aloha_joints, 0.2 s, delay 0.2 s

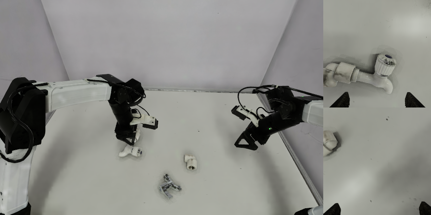R joints 7 83 57 -44 -21 -38, 307 -298 134, 29 40 -87, 77 -64 -4, 94. L joints -39 118 97 -62 9 51, 317 115 101, 1 -19 -98, -100 0 -1, 67. Camera -165 -2 682, 75 1 -66, 3 -100 2
[-0.674, 2.065, 1.696, -1.078, 0.155, 0.892, 0.71, 0.127, 1.447, 1.002, -0.760, -0.366, -0.670, 1.00]

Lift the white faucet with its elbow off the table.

[-0.739, 2.199, 1.838, -1.190, 0.087, 1.131, 0.70, 0.127, 1.447, 1.002, -0.760, -0.366, -0.670, 1.00]
